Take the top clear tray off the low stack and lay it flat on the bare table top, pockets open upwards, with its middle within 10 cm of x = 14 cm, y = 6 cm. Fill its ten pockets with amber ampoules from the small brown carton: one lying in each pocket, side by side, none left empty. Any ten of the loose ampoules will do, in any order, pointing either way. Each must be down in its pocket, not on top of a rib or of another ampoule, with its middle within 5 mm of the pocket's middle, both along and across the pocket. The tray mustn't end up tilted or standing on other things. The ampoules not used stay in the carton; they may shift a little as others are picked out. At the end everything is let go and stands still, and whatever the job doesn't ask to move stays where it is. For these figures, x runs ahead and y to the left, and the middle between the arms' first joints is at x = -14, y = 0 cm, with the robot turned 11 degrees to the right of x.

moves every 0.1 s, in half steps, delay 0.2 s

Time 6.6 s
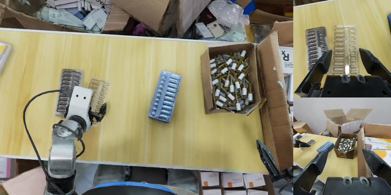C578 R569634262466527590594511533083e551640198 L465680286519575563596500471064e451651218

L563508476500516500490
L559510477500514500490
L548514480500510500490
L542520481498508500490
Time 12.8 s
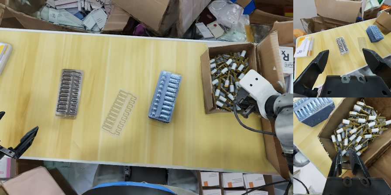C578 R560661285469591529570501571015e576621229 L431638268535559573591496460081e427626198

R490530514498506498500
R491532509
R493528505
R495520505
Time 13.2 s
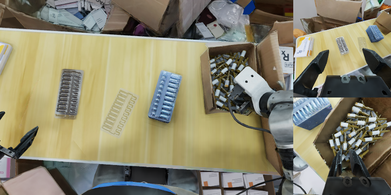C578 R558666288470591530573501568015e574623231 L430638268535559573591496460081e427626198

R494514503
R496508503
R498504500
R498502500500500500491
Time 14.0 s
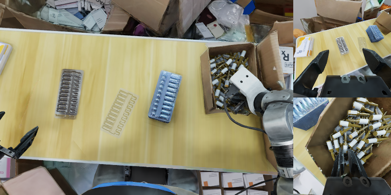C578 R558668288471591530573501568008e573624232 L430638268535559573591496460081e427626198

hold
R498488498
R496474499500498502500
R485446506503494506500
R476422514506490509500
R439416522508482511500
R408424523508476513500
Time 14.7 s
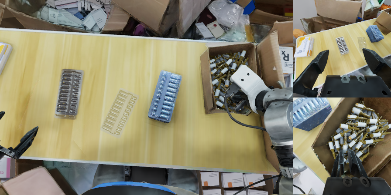C578 R555659291468589532571500571008e573622236 L430638268535559573591496460081e427626198

R377462515504472512500
R363498507499470508500
R359530504497470505500
R365542507498470500500
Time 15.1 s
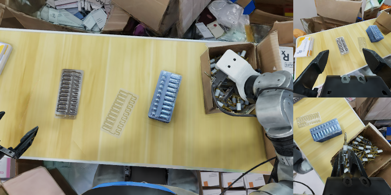C578 R537651294457586529559502581008e569622244 L430638268535559573591496460081e427626198

R372556508498472498500
R376562509497474496500
R384570498498482490500
R393574487498488484500
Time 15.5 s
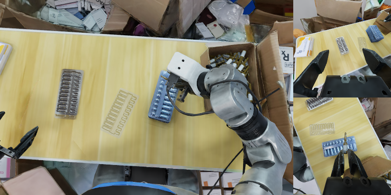C578 R509661295451585518542505591008e554628254 L430638268535559573591496460081e427626198

R418572479497498482500
R438566479499504480500
R463552486499504484500
R480544489498502488500
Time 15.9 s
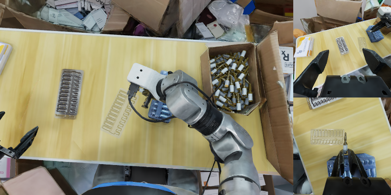C578 R494672292458589516541503591008e542633256 L430638268535559573591496460081e427626198

R493526495
R493512497
R493502497
R493500497
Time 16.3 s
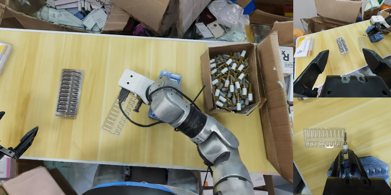C578 R493677291463591516543501590008e538635256 L430638268535559573591496460081e427626198

R493500497
R493500497
R495500497
R498500498
R498498498
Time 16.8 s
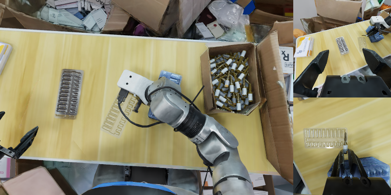C578 R493677291463591516542501591008e537635255 L430638268535559573591496460081e427626198

hold
R490504500
R482510501
R480522503
R485530506502498500500
R491532506
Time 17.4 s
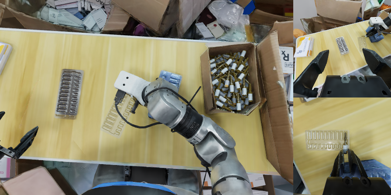C578 R490678291462591516541502591008e536635255 L430638268535559573591496460081e427626198

R494530503
R498522502
R498516500
R500508500
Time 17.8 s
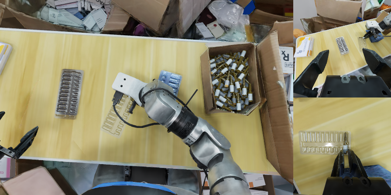C578 R489683291461591516540501591008e534636254 L430638268535559573591496460081e427626198

R500504500
R500502500500500500507
R500502500500500500507
R500502500500500500505
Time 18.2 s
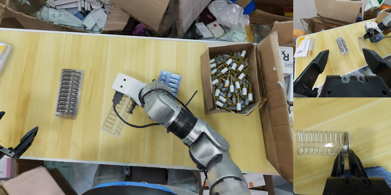C578 R489684291461591516540501591009e534636254 L430638268535559573591496460081e427626198

hold
hold
hold
R502488500
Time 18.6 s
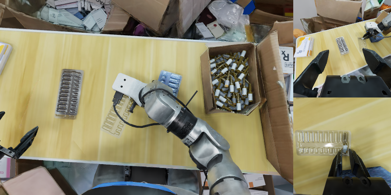C578 R489684291462591516541501591014e534636254 L430638268535559573591496460081e427626198

R506476499
R523452503500498502500
R537432506501496506500
R564416508501494508500
R578408504500494512500
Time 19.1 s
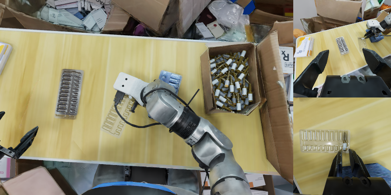C578 R494677292461591517540500592014e541634255 L430638268535559573591496460081e427626198

R597408501502496512500
R602412494502496512500
R610420489502500510500
R613428486501504508500
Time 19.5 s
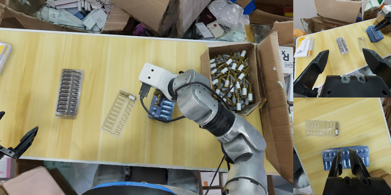C578 R511665293459590517539501592014e554628254 L430638268535559573591496460081e427626198

R619434485501508504500
R623440487502512502500
R625462484502514500500
R623480485504514499500
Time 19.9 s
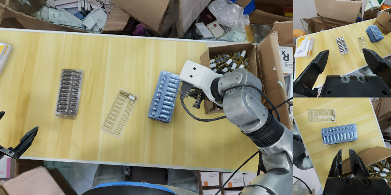C578 R535656288460590517544503590014e570621243 L430638268535559573591496460081e427626198

R604504492504514497500
R587518497506512497500
R551522504506508497500
R536520509506506497500
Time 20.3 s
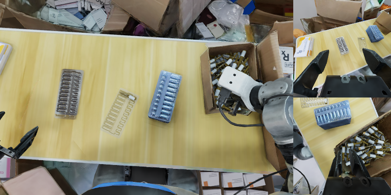C578 R550658285461590518549504587014e575618235 L430638268535559573591496460081e427626198

R520508513506504497500
R515502506
R512496502
R512496502
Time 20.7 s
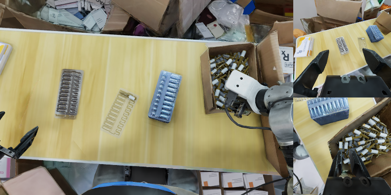C578 R553661285462590519550503587014e576619232 L430638268535559573591496460081e427626198

R511494504
R511494504
R509494505
R509496503
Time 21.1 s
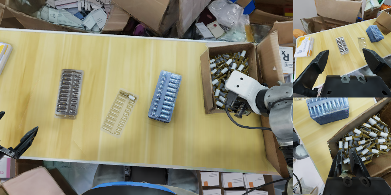C578 R553662285462590519550503586014e576619232 L430638268535559573591496460081e427626198

R506498501
hold
hold
hold
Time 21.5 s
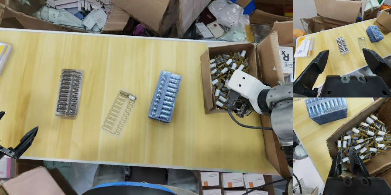C578 R554661286462590521551502586014e576619232 L430638268535559573591496460081e427626198

hold
R496508501500504500500
R492514501500508500500
R488524504500508500500
R484528502
R484530502
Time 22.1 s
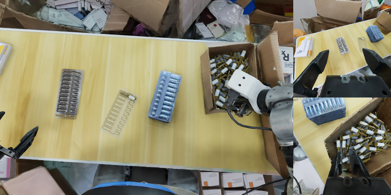C578 R554663286464590523555501584014e575620232 L430638268535559573591496460081e427626198

R488526504
R490518504
R490512504
R490506504
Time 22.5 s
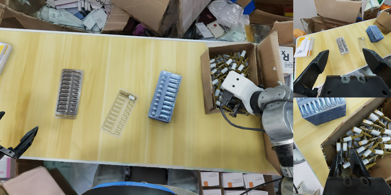C578 R553667287464591522555501583014e574622233 L430638268535559573591496460081e427626198

R490502504
R492500501500498500492
R492500501500500500492
R494500501
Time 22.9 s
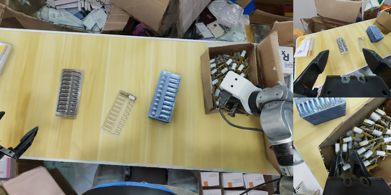C578 R553668287464591522555501583010e574623233 L430638268535559573591496460081e427626198

R492500501
R494500501
R496500501
R498486500
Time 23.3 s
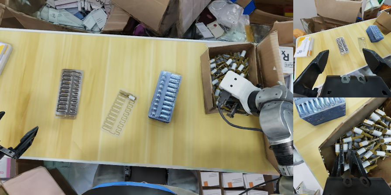C578 R552668287464591522556501583008e574623233 L430638268535559573591496460081e427626198

R498472500500498502500
R493440509505498505500
R487416518508498511500
R445410525509496517500
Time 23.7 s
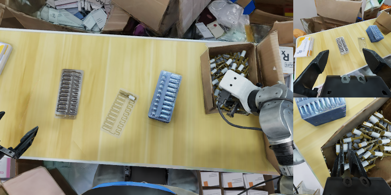C578 R552664288465591523555500584008e574622235 L430638268535559573591496460081e427626198

R411418528509492521500
R376458520507488517500
R361500506500486512500
R356534500497484507500
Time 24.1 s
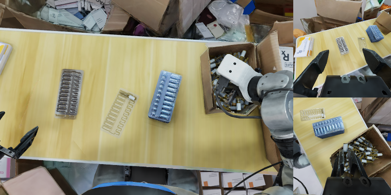C578 R538649293454584528550499586008e571621242 L430638268535559573591496460081e427626198

R361546502496484503500
R367560503498486498500
R371568502497488494500
R381578492496494488500
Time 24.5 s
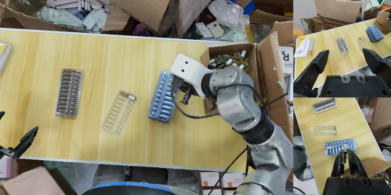C578 R511655294446582521540503592008e558627252 L430638268535559573591496460081e427626198

R386582485496498486500
R410582482498504484500
R431576485499506482500
R457560486500504486500
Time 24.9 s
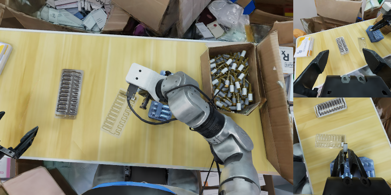C578 R489669291451585518539503592008e541634255 L430638268535559573591496460081e427626198

R474550490498502490500
R489528496
R491514495
R493504495
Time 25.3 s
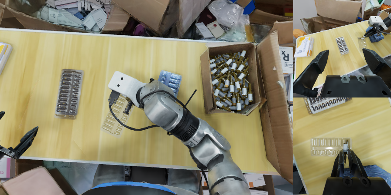C578 R485677290456588519542501591008e534636254 L430638268535559573591496460081e427626198

R491502493
R493502493
R493502493
R495502495
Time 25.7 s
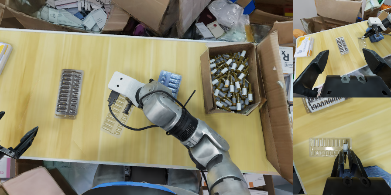C578 R485677290456588519541501591008e533637254 L430638268535559573591496460081e427626198

R495500497
R498500498
hold
hold
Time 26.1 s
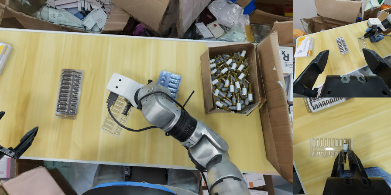C578 R484677290456588519540501591008e533637253 L430638268535559573591496460081e427626198

hold
R494506503
R489510506
R487520508
R487524510
R491522509
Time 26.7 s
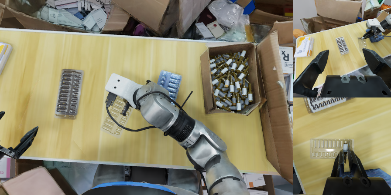C578 R483680290456588518540502592008e532637253 L430638268535559573591496460081e427626198

R495520507
R499514504
R498512502
R498506502
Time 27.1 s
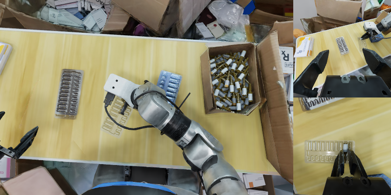C578 R482683291456588518540501592009e530637253 L430638268535559573591496460081e427626198

hold
R498500500500500500507
R498498500500500500507
R498500500500500500505
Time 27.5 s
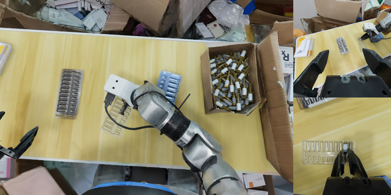C578 R482684291456588518540501592012e530637253 L430638268535559573591496460081e427626198

hold
hold
hold
R505486505500502502500
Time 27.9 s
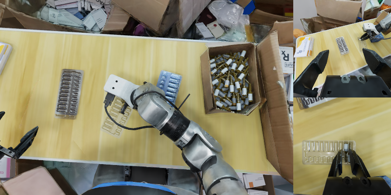C578 R482684291456588518540501591014e530637253 L430638268535559573591496460081e427626198

R509472509502506502500
R529458532503522504500
R549450551505536505500
R575450579507556509500
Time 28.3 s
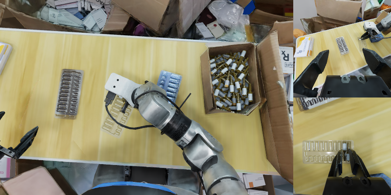C578 R484680294456587522547501588014e531637253 L430638268535559573591496460081e427626198

R596452598512570510500
R612458608512578510500
R620462605509580509500
R624464596507582505500
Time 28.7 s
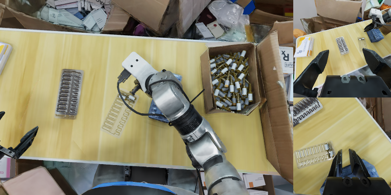C578 R500672310465583543577500563014e532636255 L430638268535559573591496460081e427626198

R625460590507582503500
R623456572502584498500
R616452557497584496500
R613450535491584495500
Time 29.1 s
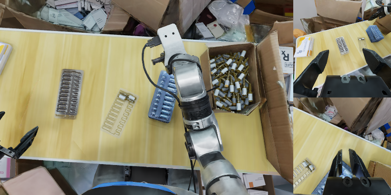C578 R517665324485580558597500525014e529631259 L430638268535559573591496460081e427626198

R606450520487584496500
R603456496482584499500
R597462483480582501500
R598484452475576508500
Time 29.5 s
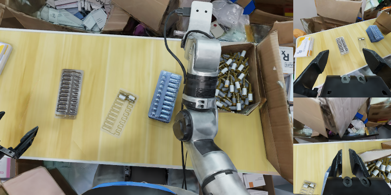C578 R534655329515583553597498475014e525620265 L430638268535559573591496460081e427626198

R598500428472570517500
R587522420476552518500
R569528426484536517500
R543528455493516509500
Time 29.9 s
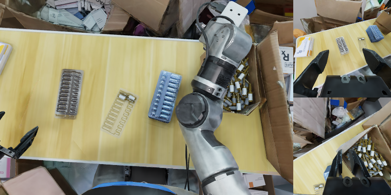C578 R551657317525593527577498436014e525614268 L430638268535559573591496460081e427626198

R531522477499508504500
R518504499
R511492508
R508484513505498495500
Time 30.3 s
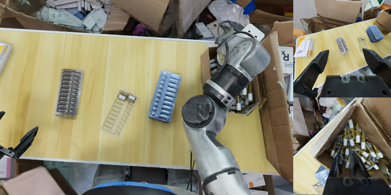C578 R554663310522595521572498431014e527617268 L430638268535559573591496460081e427626198

R508484511505498495500
R508486511505498495500
R508484511505498495500
R506488509504498497500
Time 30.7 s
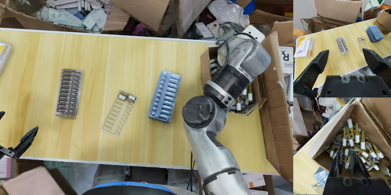C578 R555663311522595521572499431014e527617267 L430638268535559573591496460081e427626198

R503492506
R501494504
R499496504
R498498502
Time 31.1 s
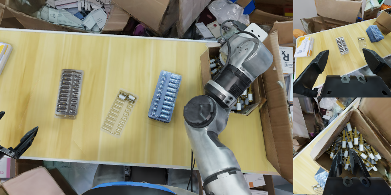C578 R556661312523595523572499431014e528617268 L430638268535559573591496460081e427626198

hold
hold
hold
R501506504
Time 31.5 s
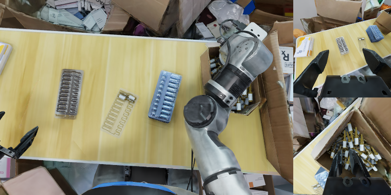C578 R556661312523595523573499431014e528617268 L430638268535559573591496460081e427626198

R501514506
R504524510
R505532507500500500500
R509534503
R506532501
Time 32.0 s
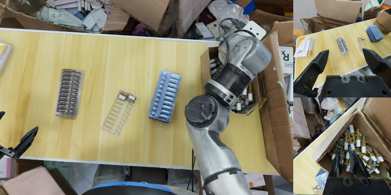C578 R556663314524594524573499432014e529617268 L430638268535559573591496460081e427626198

R506522501
R504518501
R502514498
R503512495
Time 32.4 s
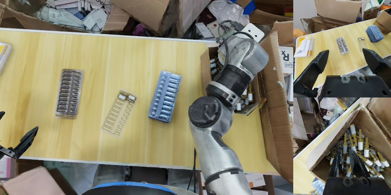C578 R557667315523594524573499432014e531618267 L430638268535559573591496460081e427626198

R501510494498500500492
R501508496498500500492
R501508496
R501508494
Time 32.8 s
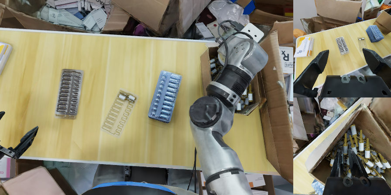C578 R557667315523594524573499432009e531618267 L430638268535559573591496460081e427626198

R501508494
R501508494
R499494492498502500500
R498480490496504499500
R490450485493512493500
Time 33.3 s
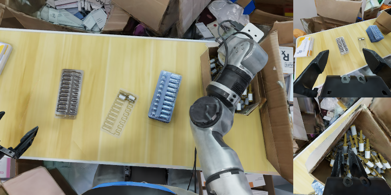C578 R557667314523594524573499432009e529617268 L430638268535559573591496460081e427626198

R482422489492520485500
R451416510497502478500
R433430523496482472500
R422464545503454477500
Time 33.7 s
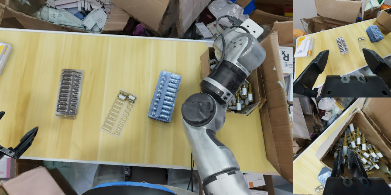C578 R550656314531593519571491430009e524613268 L430638268535559573591496460081e427626198

R422484559509436482500
R424504560515424490500
R420514555514418496500
R418518545514416500500e505528491
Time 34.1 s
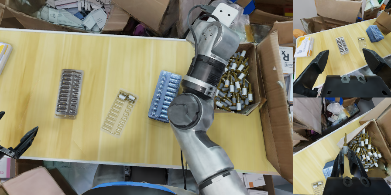C578 R539655321531590532587487453009e520613268 L430638268535559573591496460081e427626198

R419518537514416502500e507530491
R426520520514420500500
R425518512515420504500
R420516496515418506500
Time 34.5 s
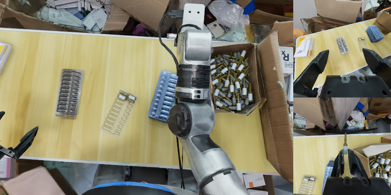C578 R524663325504588546600493505009e523621265 L430638268535559573591496460081e427626198

R417512485513418508500
R406514458509416509500
R401514439505416507500
R399512413501420504500
